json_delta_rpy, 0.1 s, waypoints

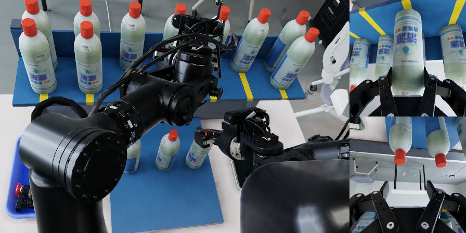R 432 -77 284, 72 15 -67, -20 98 0, 73. L 519 27 475, 78 -16 -60, 20 98 -1, 57. Camera -7 193 994, 54 -20 -82, -10 -98 17

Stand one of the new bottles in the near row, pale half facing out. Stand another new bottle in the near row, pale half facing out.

{"right": {"position": {"x": -5.0, "y": 3.7, "z": -14.3}, "rotation": {"roll": 0.0, "pitch": 0.5, "yaw": -1.3}}, "left": {"position": {"x": 5.5, "y": 1.6, "z": 3.3}, "rotation": {"roll": -0.2, "pitch": -0.6, "yaw": -0.2}, "grip": 0.51}}
